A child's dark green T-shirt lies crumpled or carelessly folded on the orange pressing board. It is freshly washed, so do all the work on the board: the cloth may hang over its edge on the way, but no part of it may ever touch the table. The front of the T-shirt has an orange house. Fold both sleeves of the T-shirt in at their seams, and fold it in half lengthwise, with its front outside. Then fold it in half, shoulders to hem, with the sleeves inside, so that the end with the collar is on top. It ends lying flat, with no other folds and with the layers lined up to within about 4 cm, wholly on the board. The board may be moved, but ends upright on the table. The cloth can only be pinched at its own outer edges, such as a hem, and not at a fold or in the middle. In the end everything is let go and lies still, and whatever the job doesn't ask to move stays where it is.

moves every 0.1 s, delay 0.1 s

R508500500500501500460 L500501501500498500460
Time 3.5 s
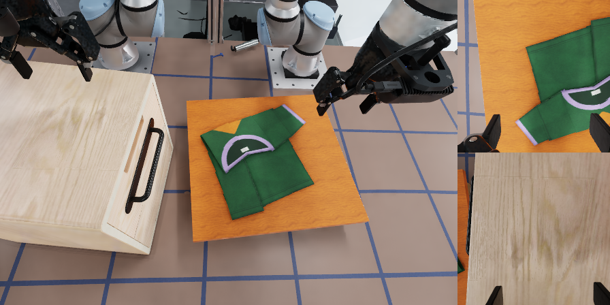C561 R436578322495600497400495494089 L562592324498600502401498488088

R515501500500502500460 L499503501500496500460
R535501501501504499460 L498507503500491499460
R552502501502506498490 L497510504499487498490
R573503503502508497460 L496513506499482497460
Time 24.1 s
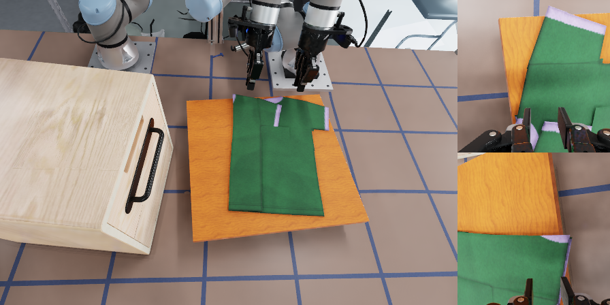C561 R526638385493592461500539592031 L565635385499596472503472404031

R506479483529528488500 L515483493521532494500
R508486470530541486500 L522492485522547492500
R509493460529552485500 L527500478521559491500
R510499453522561487500 L531506473516569492500
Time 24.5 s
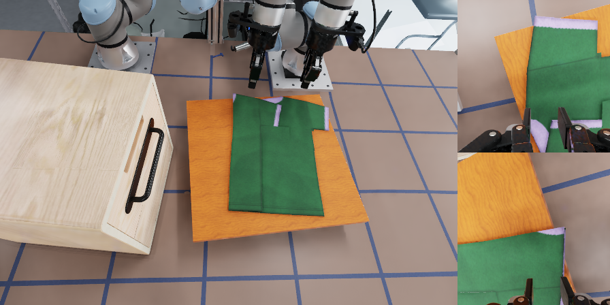C561 R527634382495598482522519596031 L568632384498599487480487403031

R511503448515568490500 L533509470512576494500
R511505445509571493500 L534510468507580496500
R511506444505573496500 L535510466504582497500
R511509442502571498500 L536512466502580499500
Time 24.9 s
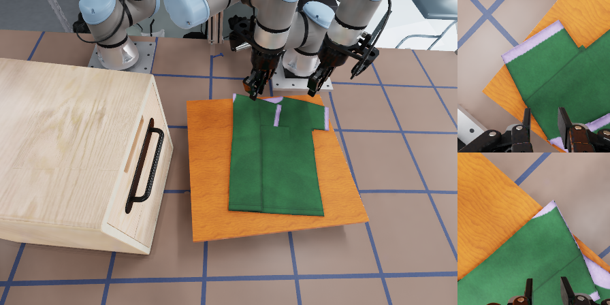C561 R530634368500600499575501567031 L576634376500600499422499437031

R511513442501569499500 L536515465501578499500
R510517445501559500500 L535519466500569500500
R510521448500551500500 L533522468500559500500
R508521457500537500500 L527521474500543500500
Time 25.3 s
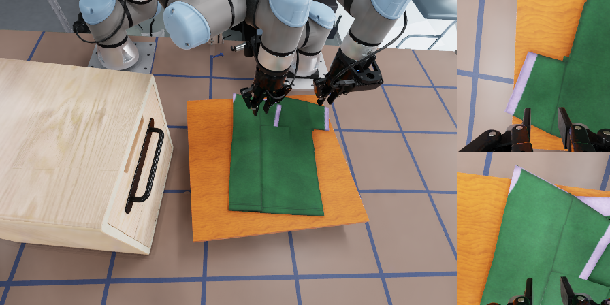C561 R532637355500600500598500518031 L584637368500600500400500494031

R507520465500526500500 L522520479500530500500
R505514476500516500500 L515514486500518500500
R503510485500509500500 L509509491500510500500
R502506492500504500500 L505505495500505500500
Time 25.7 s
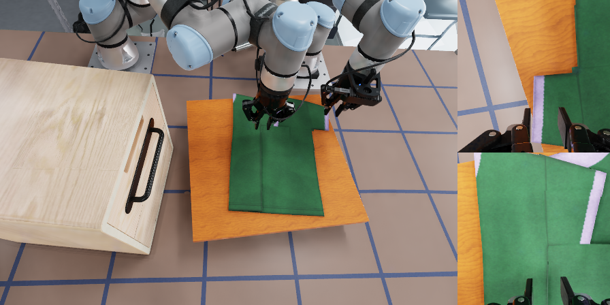C561 R534641348500600501600500497031 L589642364500600500402500518031

R501503495 L503502497
R501502497 L502501499
R501501498
hold
